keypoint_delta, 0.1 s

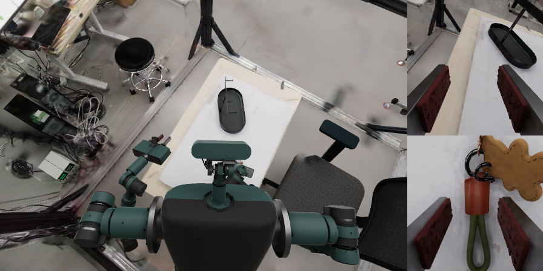R 153 1149 222, 1 96 27, 93 8 -35, 33. L -198 974 324, 44 47 77, 90 -27 -36, 36. Camera 1185, -1 95 33, 100 1 0

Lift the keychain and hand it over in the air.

R501516504501500498493501501 L496500501496502500504500497
